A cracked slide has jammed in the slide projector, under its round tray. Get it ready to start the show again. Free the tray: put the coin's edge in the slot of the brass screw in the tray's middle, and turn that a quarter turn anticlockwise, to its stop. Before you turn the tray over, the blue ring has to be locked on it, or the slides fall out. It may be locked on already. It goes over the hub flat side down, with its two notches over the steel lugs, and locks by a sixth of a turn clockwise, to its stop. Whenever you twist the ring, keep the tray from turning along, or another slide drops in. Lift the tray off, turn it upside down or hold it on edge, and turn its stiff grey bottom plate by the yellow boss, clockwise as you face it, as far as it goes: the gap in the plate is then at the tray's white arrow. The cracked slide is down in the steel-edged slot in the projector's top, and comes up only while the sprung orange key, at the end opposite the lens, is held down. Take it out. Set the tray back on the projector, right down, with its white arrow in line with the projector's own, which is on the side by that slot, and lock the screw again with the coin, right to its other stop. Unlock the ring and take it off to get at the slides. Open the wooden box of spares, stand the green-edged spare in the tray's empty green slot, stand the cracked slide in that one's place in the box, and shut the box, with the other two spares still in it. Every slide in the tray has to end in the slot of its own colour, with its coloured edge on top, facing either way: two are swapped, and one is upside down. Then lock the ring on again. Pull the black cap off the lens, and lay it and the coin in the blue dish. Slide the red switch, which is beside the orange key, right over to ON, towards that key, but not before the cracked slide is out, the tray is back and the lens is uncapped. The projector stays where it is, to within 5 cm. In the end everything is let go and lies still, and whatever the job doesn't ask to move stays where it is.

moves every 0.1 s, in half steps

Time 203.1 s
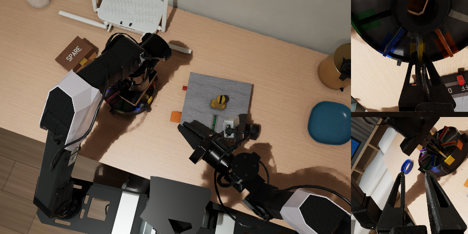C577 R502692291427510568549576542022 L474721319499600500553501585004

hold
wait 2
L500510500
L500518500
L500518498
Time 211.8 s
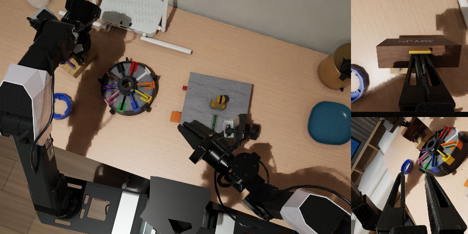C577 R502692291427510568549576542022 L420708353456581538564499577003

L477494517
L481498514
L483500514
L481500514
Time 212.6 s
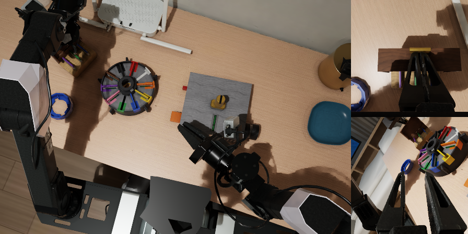C577 R502692291427510568549576542022 L414707357456581537564499577003

L488504511
L490504508
L493502506
L497502503
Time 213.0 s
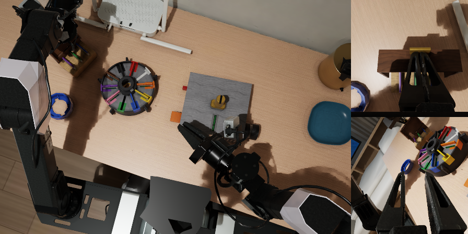C577 R502692291427510568549576542022 L412708359455581537564499577003

hold
hold
hold
L505492497498500498519
L510484492498500498520
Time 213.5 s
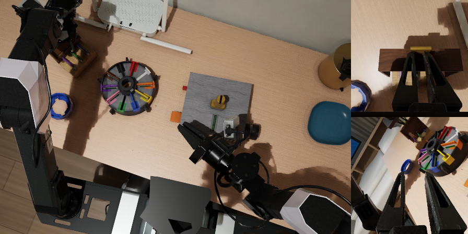C577 R502692291427510568549576542022 L412707358456582536564500577016

L527482482497500495511
L543486470496500491500
L547512469494502491500
L539532473494502491500
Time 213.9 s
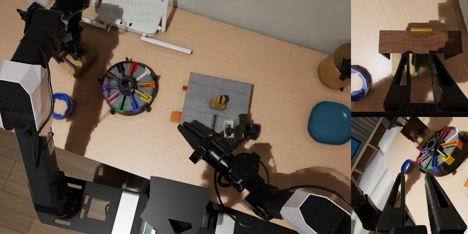C577 R502692291427510568549576542022 L418708354460585533563500578022

L530538477494502493500
L521528485497500495500
L514522491
L511520494500500498500
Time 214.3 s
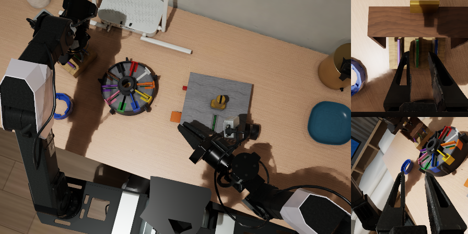C577 R502692291427510568549576542022 L421714351462587530563500578022

L509520494
L507516496
L507514496500500498500
L507514496
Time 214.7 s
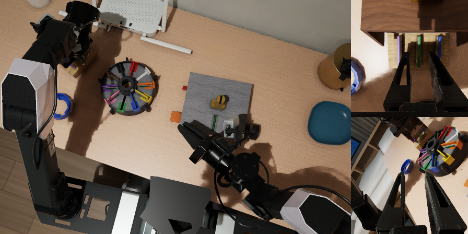C577 R502692291427510568549576542022 L422718351462588529563501578022

L508514498
L507514496
L507508496
L506502499
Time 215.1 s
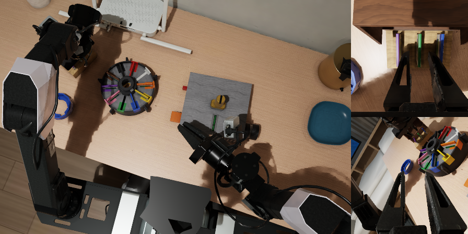C577 R502692291427510568549576542022 L422720350463588529563501578022

L504498501
L504498499
L504498499
L504496501
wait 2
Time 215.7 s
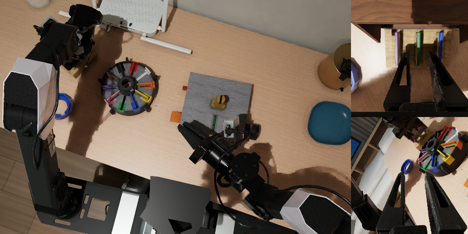C577 R502692291427510568549576542022 L423720350463588529563500578022

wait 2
L498506500500502498500
L497512503
L495520503
L493524504
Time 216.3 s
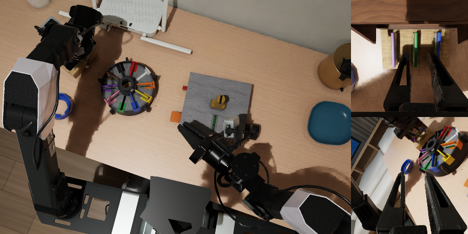C577 R502692291427510568549576542022 L423722351464588531564499577022

L492524502
L494520501
L494518501
L494518501
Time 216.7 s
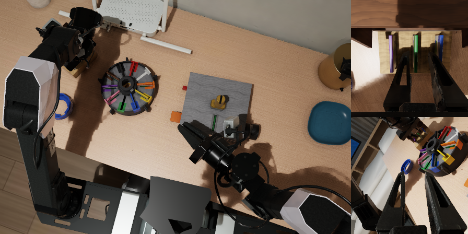C577 R502692291427510568549576542022 L423725351464588531564499577022

L494518499
L496520499
L496514501
L496508499
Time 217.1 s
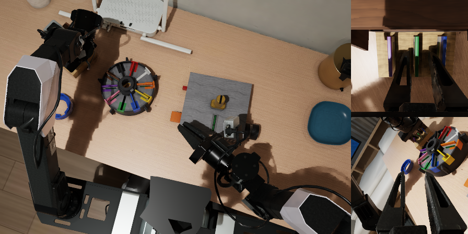C577 R502692291427510568549576542022 L422727352464588531564499577022

L496504499
L496502499
hold
hold
hold
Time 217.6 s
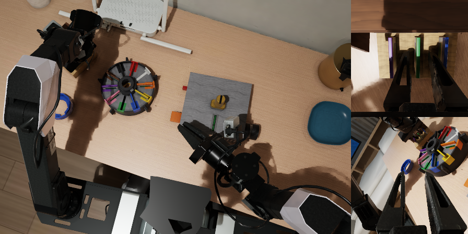C577 R502692291427510568549576542022 L422728351464588530564499577022

L500502500500500500478
L500500500500500500478
L500500500500500500491
hold
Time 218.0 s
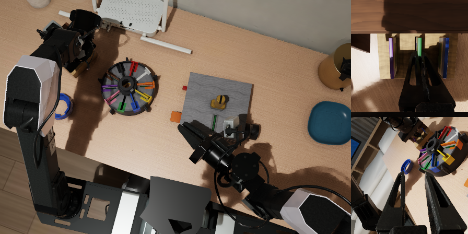C577 R502692291427510568549576542022 L422728351464588530564499577004

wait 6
L500494500
L500488500
L500466500
L500448502
L507438496502506500498
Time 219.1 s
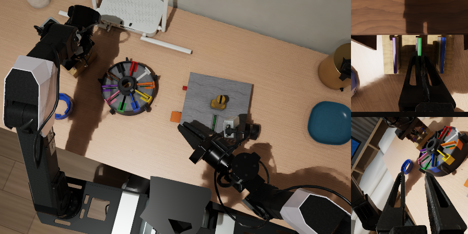C577 R502692291427510568549576542022 L422722351464589529564501577004

L512434489502510500498
L525448474502522500498
L539462465504532499498
L549476451502538500498
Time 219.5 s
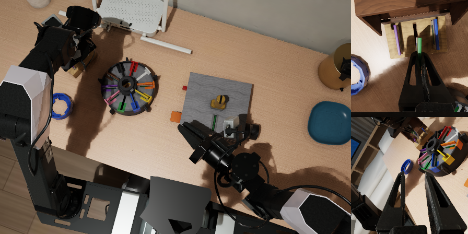C577 R502692291427510568549576542022 L427715346469589534576501565004

L550478446504540499498
L550478446503540497498
L550476446503542497498
L550476446504542499498
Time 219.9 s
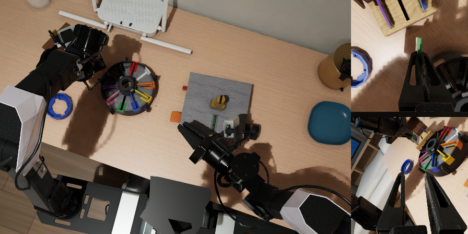C577 R502692291427510568549576542022 L436713337481589542592501540004

L549478444504540499498
L550480446503540497498
L550480446503542497498
L550482446503542497498
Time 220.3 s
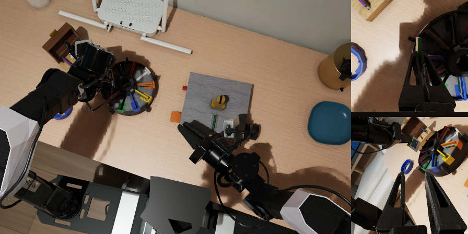C577 R502692291427510568549576542022 L446711327494589546599500512004

L548482447502540498498
L530486467502524500498
L527488472502522500498
L528492467502526500498
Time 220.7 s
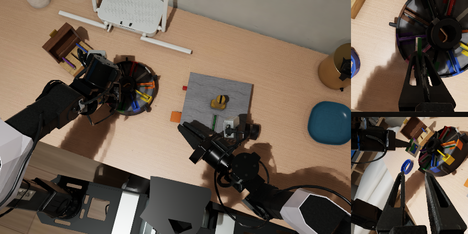C577 R502692291427510568549576542022 L452709320504589546600500492004

L530492467502524500498
L518492480502514500498
L515498484502512498498
L515504484500512500498
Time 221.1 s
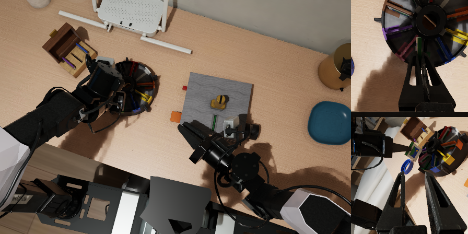C577 R502692291427510568549576542022 L456709316509588546598499481004

L515504484500510500498
L512502487500508500498
L509506492
L505510497
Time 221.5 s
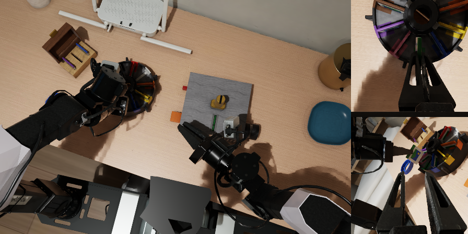C577 R502692291427510568549576542022 L458710314511588545597499477004

L506514499500502500498
L504514499
L502508498
L502504498
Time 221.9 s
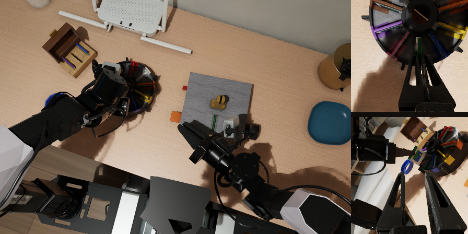C577 R502692291427510568549576542022 L459711314512588546597499476004

hold
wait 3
L502508498
L504514499500502502498
L504518499
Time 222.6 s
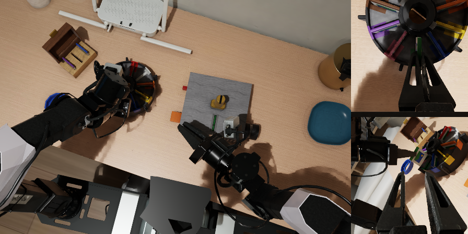C577 R502692291427510568549576542022 L460713314513588546597499475004

L502518500
L500512500
L498510502
L501510506
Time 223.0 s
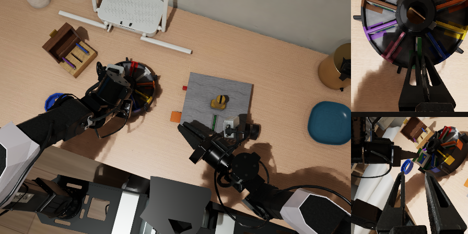C577 R502692291427510568549576542022 L460715314513588545597499475004

L499514504
L498516502
L498514500
L498512500
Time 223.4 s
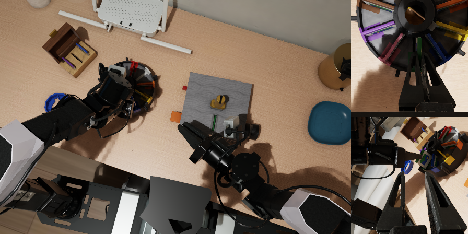C577 R502692291427510568549576542022 L461717314513588545597499474004

L496506501
L496504501
hold
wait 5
L492498502
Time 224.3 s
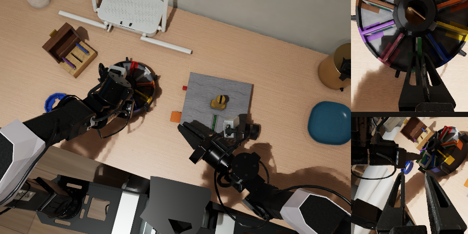C577 R502692291427510568549576542022 L461718315513588545597499474004

L486496503
L490496502
L500496500
L503500497
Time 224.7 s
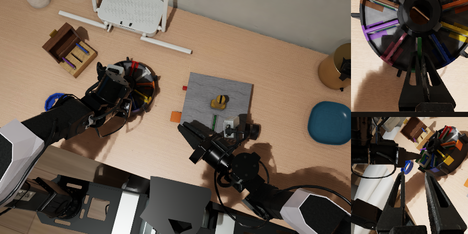C577 R502692291427510568549576542022 L459718315512588545597500475004

L503500497
L502504498
L502508500
L502514498
L502516498
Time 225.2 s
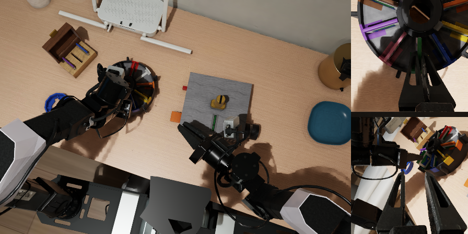C577 R502692291427510568549576542022 L459720315512588545597500475004

L502510498
L504504499
hold
hold
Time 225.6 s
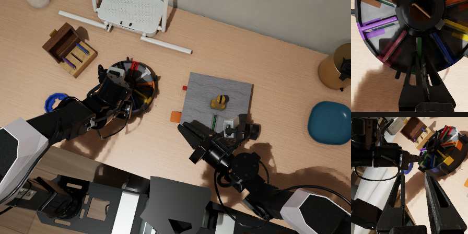C577 R502692291427510568549576542022 L459721315512588545597500475004

hold
L502496502
hold
L502506500
L502512498
L500514498
L500516498
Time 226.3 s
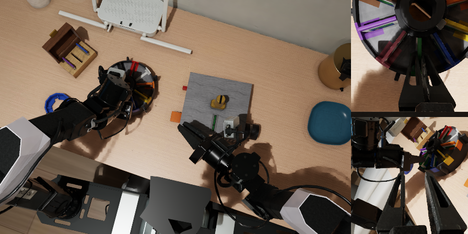C577 R502692291427510568549576542022 L459723315512588546597500475004

L500516498
L500514498
L500510500
L500508500
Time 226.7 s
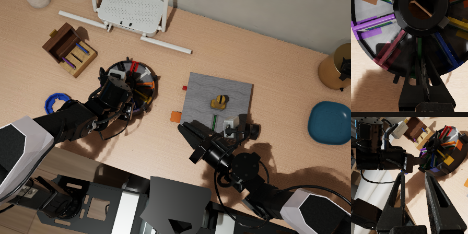C577 R502692291427510568549576542022 L460725315512588546597500475004

L502506500
L502504500
hold
hold
L500504498
L500504498
L500504498
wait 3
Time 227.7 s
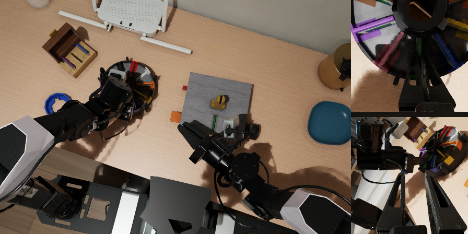C577 R502692291427510568549576542022 L460725315512588546597499475004

R509504494501496496532 L500502498500500500518
R516506490505492493532 L500502498500500500518
R535508484507486484519 L500494500500500500512
R549512479509480477500 L501480504
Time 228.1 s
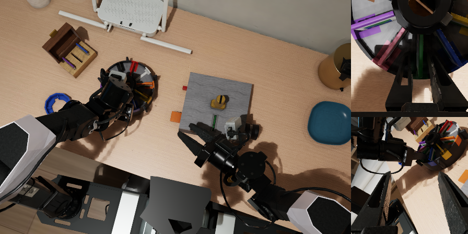C577 R505693288422514561551570550053 L459726314511589544597500475020

R555512480511478475500 L514464499502504498500
R555514482513478473500 L530450498503506497500
R549514489511482475500 L556450492505512495500
R540510495508486480500 L571460487505516495500
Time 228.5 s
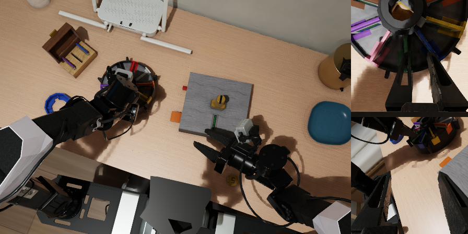C577 R513697284417523550554556563053 L464721313513589543596500471020

R532510497506486482500 L572468484505518495500
R529506500509486484500 L576482482503518497500
R527504502509486484500 L577492479503518497500
R525506503507486484500 L581496478502520498500
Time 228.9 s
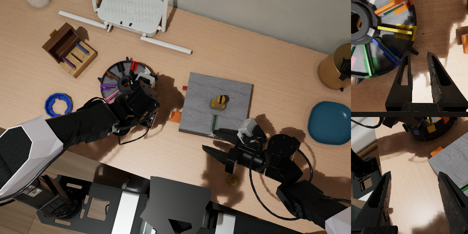C577 R519700283415533541552544573053 L479717309521588543591500458020

R517502504504492489500 L556496486502514498500
R518502506506492489500 L555504488502512498500
R520506506509484484500 L564510484503514497500
R523508509508486482500 L574514482503516497500
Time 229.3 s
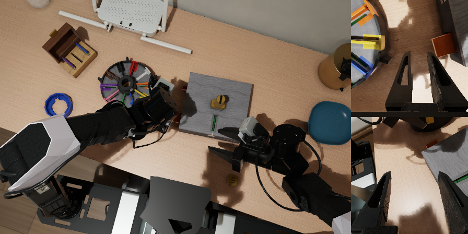C577 R523702283415540535549534580053 L490719306525587542586499449020

R522510516510482479500 L560526485502514500500
R522514518509478476500 L547536490502512500500
R520518528508478472500 L525524495502506500500
R517518531510476471500 L509510496
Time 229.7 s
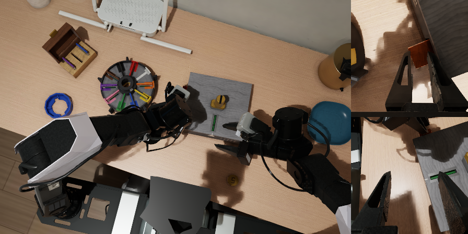C577 R526704286418551526541519589053 L498724305528587540583500444020

R514518536511476473500
R513518540509478474500 L502490502
R507518540507482476500 L502490502
R501518534506486482500 L502490502
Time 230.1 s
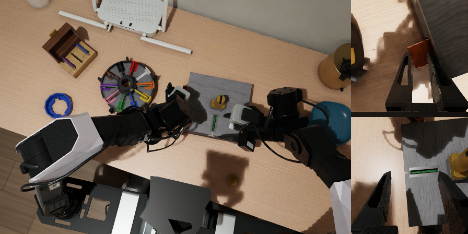C577 R529708293426565518527504596053 L498725304527587540583500444020

R498516527505488487500 L502492502
R499510515502492491500 L502494502
R496510509501496496500
R495512507
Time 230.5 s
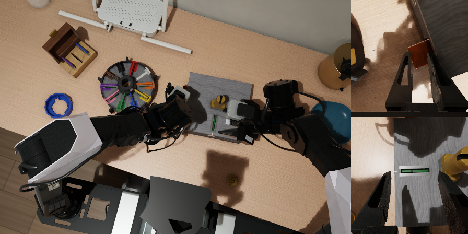C577 R529710296429569516523501597053 L498724304528587541583500444020

R493516506501498496500
R495518505
R493516506502496498500
R495514505
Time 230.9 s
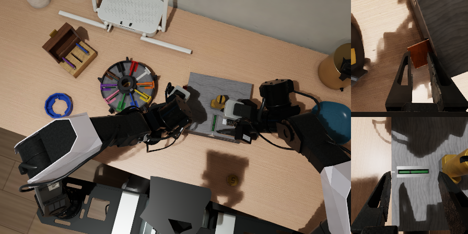C577 R528713297430570515522500598053 L498724304528587541583500444020

R497510503
R498504500
hold
hold
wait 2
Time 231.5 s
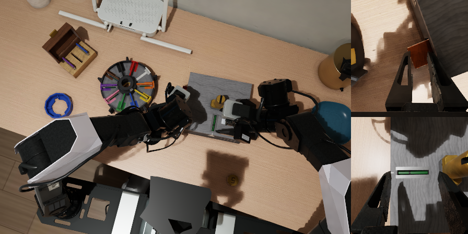C577 R528714297430570515521500598053 L498724304528587541583500444020

L500500500500500500487
L500500500500500500487
L500500500500500500494
hold
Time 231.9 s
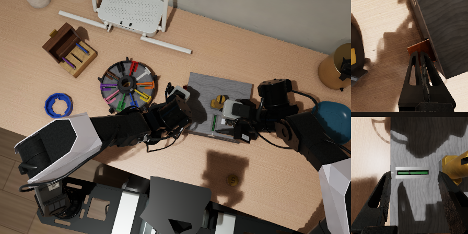C577 R528714297430570515521500598053 L498724304528587541583500444004

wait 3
L500502500
hold
L500510500
L498518500
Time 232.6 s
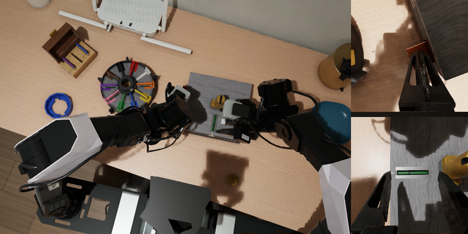C577 R528714297430570515521500598053 L499724305529586541583499444003

L496524499
L494524499
L494524499
L494520501
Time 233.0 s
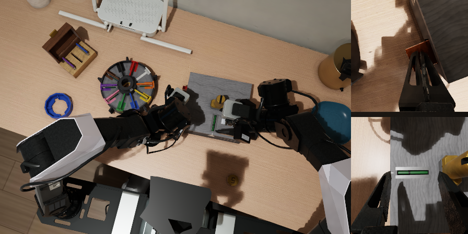C577 R528714297430570515521500598053 L499727304530586542583499444003

L492520502
L490524500
L489528498
L489526498495500505500
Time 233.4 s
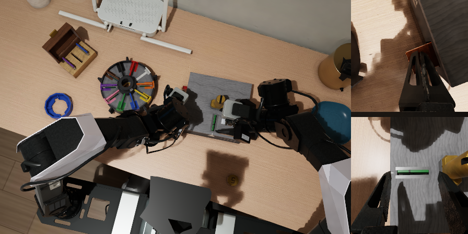C577 R528714297430570515521500598053 L498728305531585543583498444003

L491522496495500505500
L493518495495502505500
L493518495495502505500
L493518495495500505500
